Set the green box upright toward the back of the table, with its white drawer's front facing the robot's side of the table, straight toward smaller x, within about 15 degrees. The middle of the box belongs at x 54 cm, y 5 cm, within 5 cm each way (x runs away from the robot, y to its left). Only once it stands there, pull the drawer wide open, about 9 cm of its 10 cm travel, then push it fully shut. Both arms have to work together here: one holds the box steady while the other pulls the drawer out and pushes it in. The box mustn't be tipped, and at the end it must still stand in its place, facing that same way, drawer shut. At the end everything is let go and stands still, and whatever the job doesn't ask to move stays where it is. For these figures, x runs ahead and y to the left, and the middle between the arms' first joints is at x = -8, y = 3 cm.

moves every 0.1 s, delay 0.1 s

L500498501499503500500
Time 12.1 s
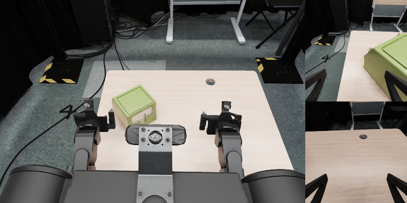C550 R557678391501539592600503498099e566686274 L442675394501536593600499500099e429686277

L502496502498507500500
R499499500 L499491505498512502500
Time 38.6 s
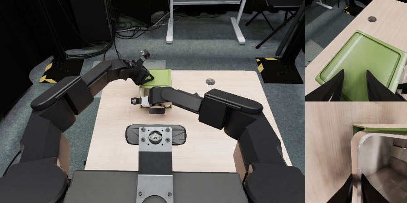C550 R499696417500587549502451587014e566632360 L493674441566563541552501414037e418624362

R499501506 L498509496
R499500505 L498509496
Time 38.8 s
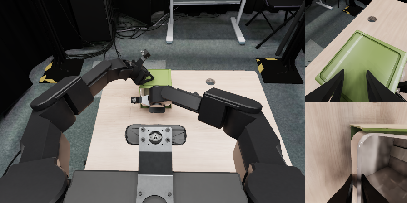C550 R499696418500587548502452587014e566631360 L493674441566563541552501414037e418624362

R499500504 L499508496
R499501504 L499509496
R499501504 L499509496
R499500504 L498509496
R499500505 L499509496
R499500504 L499509496
R499501504500502499525 L499509496
R499501504500502499525 L499509496
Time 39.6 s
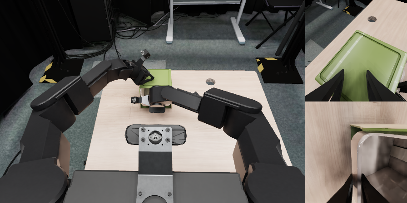C550 R499697418501588548502452588015e566631360 L493674441566563541552501414037e418624362

R498500504501501500520 L498508496
R494497501 L498509496
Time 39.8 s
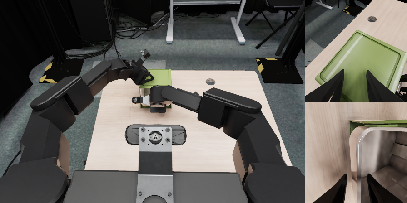C550 R501698418503588548503452588037e566631360 L493674441566563541552501414037e418624362

R493497500 L499509496
R494497500 L498509496
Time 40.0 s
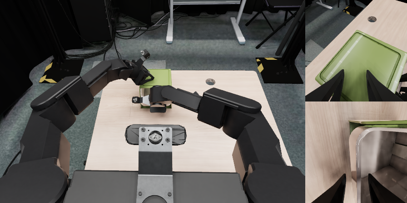C550 R500698418502588548503452588037e565631360 L493674441566563541552501414037e418624362

R496498500 L499508496
R499491497 L499509496
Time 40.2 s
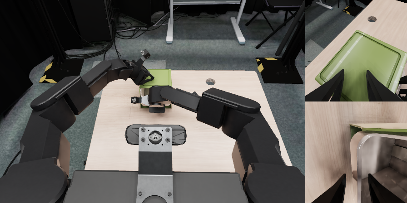C550 R499697418502588548502452588037e565632360 L493674441566563541552501414037e418624362

R501485493 L499509496
R501473489 L498504496
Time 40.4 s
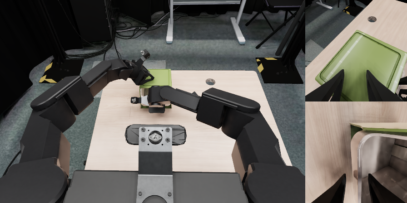C550 R498696416503587548501452588037e565631360 L493674441566563541552501414037e418624362

R504465488 L498500496
R510465493 L498497496
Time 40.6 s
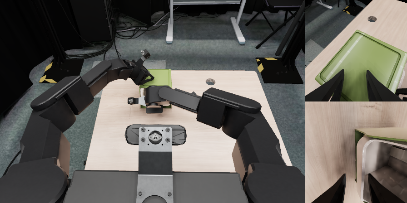C550 R497692413502588547501453588037e566631360 L493674441566563541552501414037e418624362

R511460492 L494485495
R511455488 L491473494
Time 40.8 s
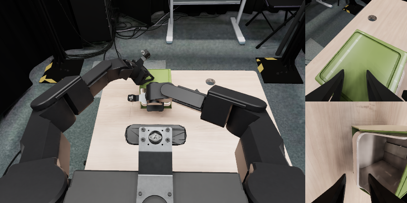C550 R498685411503588548501452588037e569629360 L493674440565565540552501414037e417624361

R509458492 L485461495
R509468497 L481454498503500498500
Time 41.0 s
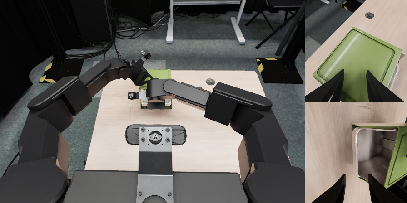C550 R499675408502588548501452588037e573626360 L491673437564567537551499414037e413624360

R509485499e510478504 L487458501504500497500
R508495501e507478504 L493463505505500497500
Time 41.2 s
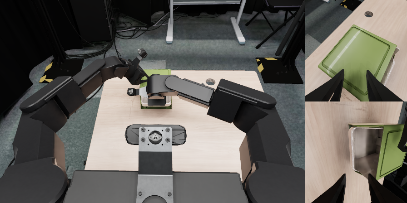C550 R499673407500588548502452588037e574624361 L488670436564567537551498414037e411623359

R512496505501501497500 L497468504504500497500
R509500501 L494471505504500498500
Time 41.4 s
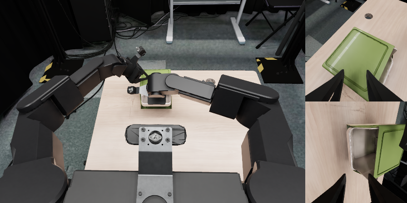C550 R499671408501587549502451587037e574620362 L488668435565567537551498414037e409622359

R508502501 L493473506504499498500
R508502501e505491501 L494474507504499498500
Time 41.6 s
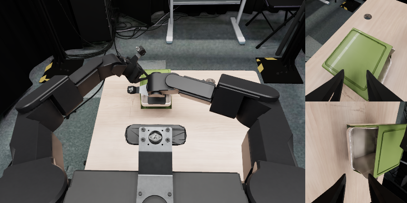C550 R499671408501587549502451587037e574620362 L487667435565567537551498414037e409622358

R507501501e504492501 L497475506504500497500
R505497502 L496476507503499498500
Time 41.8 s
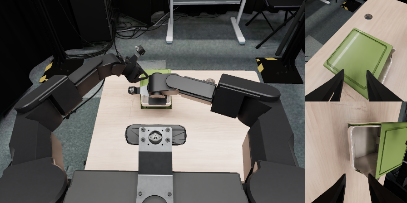C550 R501672408502588548503452588037e575619362 L487666435565567537551499414037e408622358

R500498501 L496476507503499498500
R499498500 L496476507504500498500
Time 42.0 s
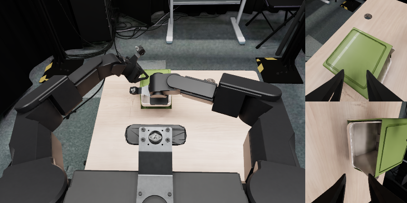C550 R502672408503588548503452588037e575618362 L487665435565567537551498414037e408621358

L496482506503500498500
L497492502
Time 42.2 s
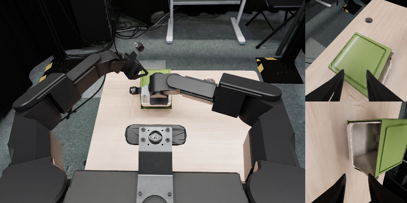C550 R501672408502588548503452588037e575618362 L487662436565565539551500414037e408620358

hold
hold
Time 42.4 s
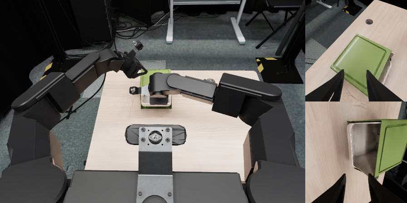C550 R501672408502588548502452588037e575618362 L486661436566564539551500414037e407620358

hold
hold
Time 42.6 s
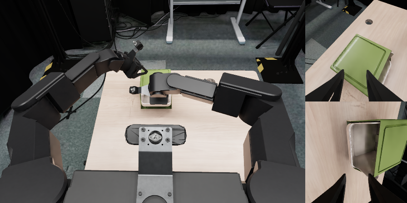C550 R501671408502588548503452588037e575618362 L486661436566564539551500414037e407620358

hold
hold
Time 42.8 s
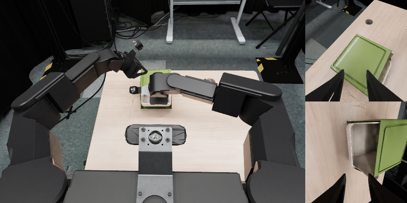C550 R501671408502588548503452588037e575618362 L486661436566564539551500414037e407620358

hold
hold
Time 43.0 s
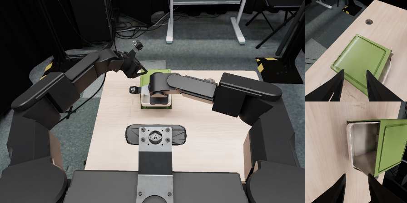C550 R501671408502588548503452588037e575618362 L486661436566564539551500414037e407620358

hold
hold
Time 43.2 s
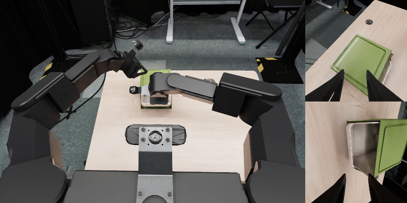C550 R501671408502588548503452588037e575618362 L486660436566564539551500414037e407620358

hold
hold
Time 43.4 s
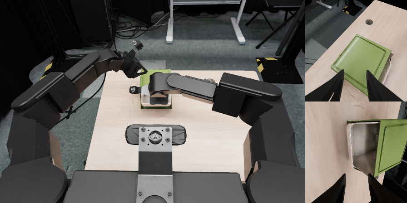C550 R501671408502588548503452588037e575618362 L486660437566564539551500414037e407620358

hold
hold
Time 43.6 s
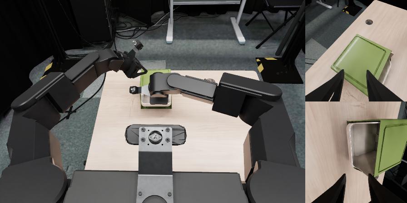C550 R501671408502588548503452588037e575618362 L486660437566564539551500414037e407620358

done
